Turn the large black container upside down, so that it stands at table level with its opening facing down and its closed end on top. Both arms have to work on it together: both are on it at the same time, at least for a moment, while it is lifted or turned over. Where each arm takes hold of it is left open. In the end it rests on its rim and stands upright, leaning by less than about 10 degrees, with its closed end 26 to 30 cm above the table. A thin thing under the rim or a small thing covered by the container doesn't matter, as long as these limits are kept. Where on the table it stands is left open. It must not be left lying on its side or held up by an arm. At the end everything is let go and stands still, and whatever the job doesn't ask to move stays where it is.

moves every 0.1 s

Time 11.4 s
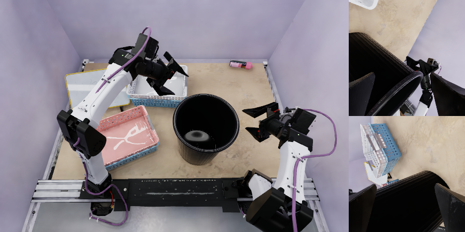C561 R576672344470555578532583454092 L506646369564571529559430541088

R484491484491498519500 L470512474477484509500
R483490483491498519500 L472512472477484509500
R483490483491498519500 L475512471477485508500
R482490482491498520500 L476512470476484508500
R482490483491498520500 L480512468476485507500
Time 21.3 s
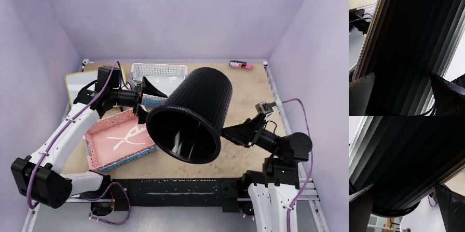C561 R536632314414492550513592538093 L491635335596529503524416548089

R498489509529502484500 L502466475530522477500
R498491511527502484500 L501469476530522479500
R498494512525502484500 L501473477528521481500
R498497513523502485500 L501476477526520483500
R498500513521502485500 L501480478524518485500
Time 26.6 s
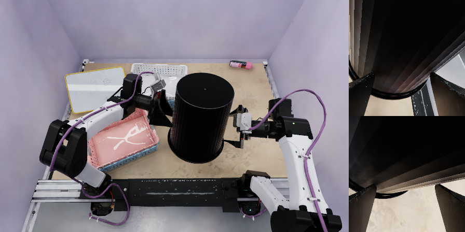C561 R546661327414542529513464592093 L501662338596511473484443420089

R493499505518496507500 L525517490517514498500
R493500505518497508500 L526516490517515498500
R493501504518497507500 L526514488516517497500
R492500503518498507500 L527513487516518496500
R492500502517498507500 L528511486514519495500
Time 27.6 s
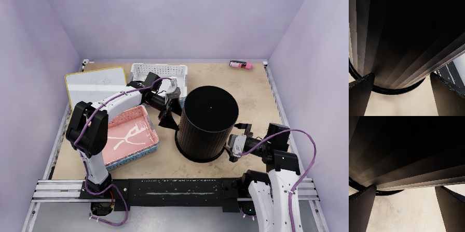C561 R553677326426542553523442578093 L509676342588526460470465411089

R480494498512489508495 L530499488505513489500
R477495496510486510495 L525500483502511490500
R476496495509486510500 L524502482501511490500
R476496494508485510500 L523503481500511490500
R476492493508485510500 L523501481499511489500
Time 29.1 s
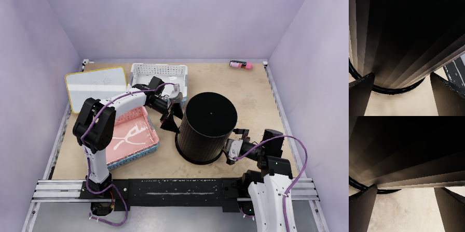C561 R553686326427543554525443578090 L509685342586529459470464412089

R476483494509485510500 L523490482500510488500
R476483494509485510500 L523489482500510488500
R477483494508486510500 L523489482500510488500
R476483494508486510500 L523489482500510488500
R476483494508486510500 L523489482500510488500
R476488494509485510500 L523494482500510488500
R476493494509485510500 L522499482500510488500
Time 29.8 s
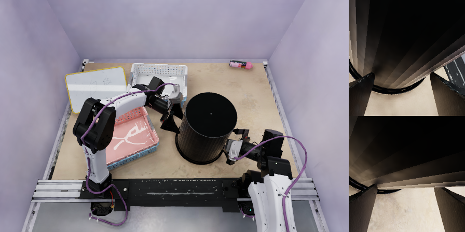C561 R553686326428543554524442578090 L510685342587529459470465411089

R483499497506489507500 L516505488500508492500
R491503498504494503500 L510509494500505496500
R498505501502498500500 L504511500501503499500
R505511503499503497500 L498515505501500503500
R515506503499506497504 L489509508500496503504
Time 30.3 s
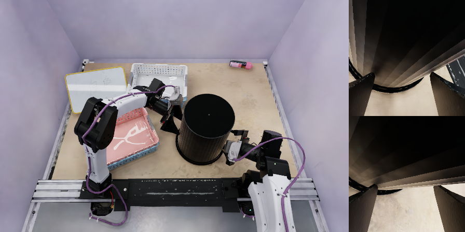C561 R554688326428543554523441578089 L509688342586530459470465411089

R526501502499510497505 L481502512500492502500
R531493502498512498500 L476493514500490502500
R527481501499509499500 L473483515502489501500
R518473500500504500500 L478472516504490500500
R513472499500502501500 L480470512503491500500
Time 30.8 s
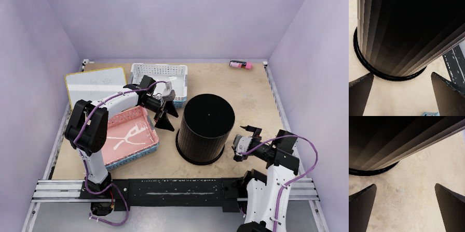C561 R566683328439546565534441573092 L502683346590531468479465409092

R506482497 L486482506500494501500
R499492496 L490494504498496502500
R494499495499497501500 L494502503498497502500
R494500496 L496503503
R496500498 L496503504
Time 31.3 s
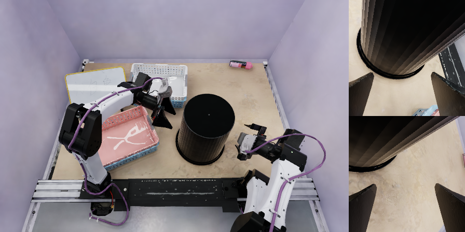C561 R568680328440546566535441573092 L500679346590531470482464408092

R496499498 L496504505
R496499499 L496503505
R496499499 L497503505
R497499499 L496503505
R497499499 L496503505
R497499499 L496503505
R497499499 L497503505
R497499499 L497503505
R497499499 L497503504
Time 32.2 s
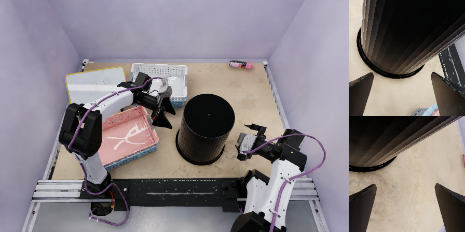C561 R568680328440546565534441573092 L500679346590531471483464408092

R497499499 L497503504
R497499499 L497503504
R497499499 L497503504
R497499499 L497503504
R497499499 L497503504
R498499499 L498503503
L499502502
L500502501
hold
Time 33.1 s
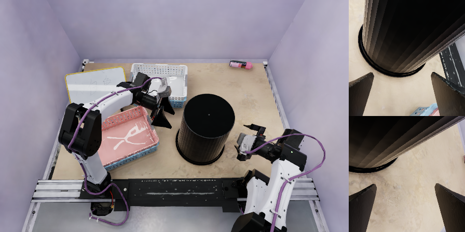C561 R567680327439546564534442574092 L499679347591532472484463408092

hold
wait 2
L500500502
L501500502
hold
hold
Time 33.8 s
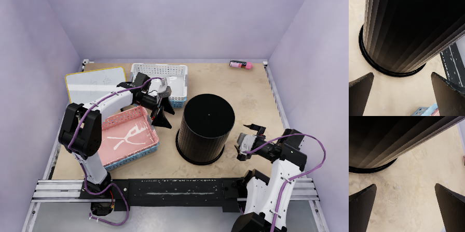C561 R567679327439546564534442574092 L499680347591532472484464408092

hold
hold
hold
hold
hold
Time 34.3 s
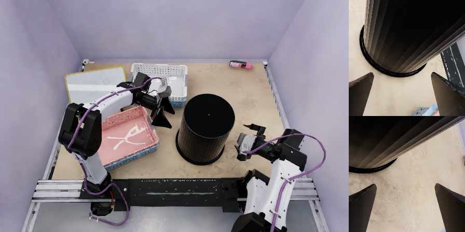C561 R567679327439546564534442574092 L499680347591532472484465408092

hold
hold
hold
hold
hold
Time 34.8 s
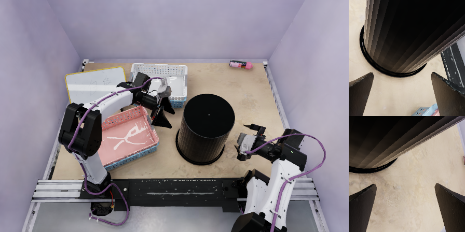C561 R567679327439546564534442574092 L499680347591532472484465408092

done
